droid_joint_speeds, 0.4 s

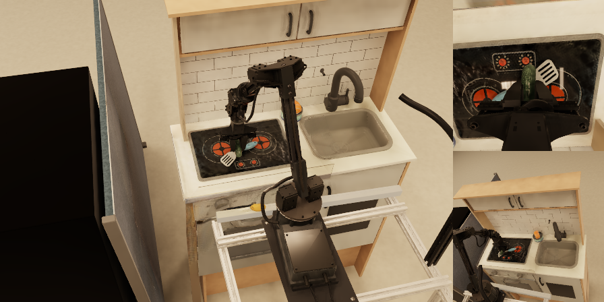R joints 15 26 25 2 38 12, 294 82 48, 0 -1 -100, -1 100 -1, 18. Camera -592 247 980, 68 -10 -73, -15 -99 0

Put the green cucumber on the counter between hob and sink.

[-0.47, -0.09, 0.15, 0.02, -0.07, -0.41, 1.00]
